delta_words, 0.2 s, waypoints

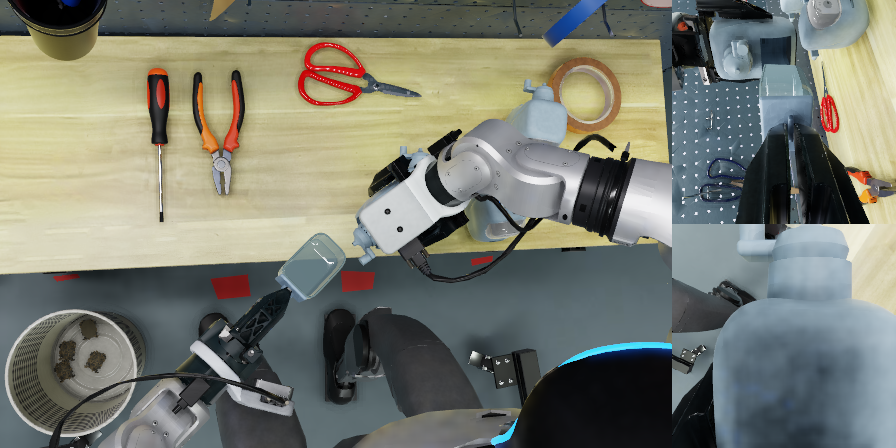R 195 723 83, -27 94 -21, -59 1 81, 60. L 75 724 -5, 70 15 70, -11 99 -11, 4. Camera 876, 18 98 10, 98 -18 0

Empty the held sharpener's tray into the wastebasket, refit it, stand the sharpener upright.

R right 0 tipaway 0 close 40 L right 15 up 2 away 7 tipright 1 close 4
